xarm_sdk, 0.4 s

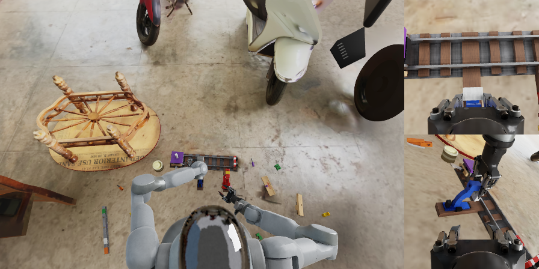R 377 -95 150, 63 54 -56, 78 -44 45, 50. L 512 41 93, 26 -1 -96, -7 -100 -1, 34. Camera 46 17 1541, 47 1 -88, 0 -100 -1
right.set_servo_cartesian([377.1, -94.8, 149.7, 141.3, -44.3, 89.7])
right.set_gripper_position(441)
left.set_servo_cartesian([511.7, 41.2, 92.9, -179.7, -15.4, -4.3])
left.set_gripper_position(298)

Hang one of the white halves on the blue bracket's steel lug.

right.set_servo_cartesian([371.3, -97.8, 152.1, 159.5, -44.5, 65.1])
right.set_gripper_position(443)
left.set_servo_cartesian([512.0, 40.0, 93.0, -179.8, -15.3, -4.4])
left.set_gripper_position(0)
